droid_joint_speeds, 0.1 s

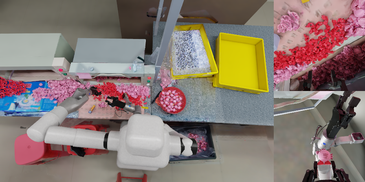R joints 11 -1 -57 -77 138 37 13, 284 266 243, 21 88 43, -54 47 -70, 31. L joints 6 114 25 -113 101 -21 14, 380 384 149, 42 -21 -88, 60 79 10, 45. Camera 21 40 1277, 32 2 -95, 6 -100 1

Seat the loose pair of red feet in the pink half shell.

[0.00, 0.00, 0.00, 0.00, 0.00, 0.00, 0.00, 0.75, 0.63, 0.01, -0.39, 0.10, 0.70, 0.14, 0.48, 0.36]
